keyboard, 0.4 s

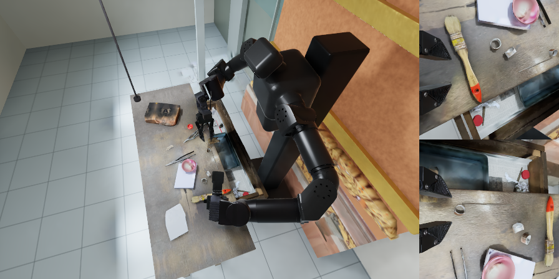R -14 1001 713, 13 87 -47, -96 -1 -28, 37. L 32 977 341, 3 91 42, 100 0 -7, 37. Camera 1074, 0 82 58, 100 0 0

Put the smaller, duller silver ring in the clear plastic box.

R> a1 s5 k1
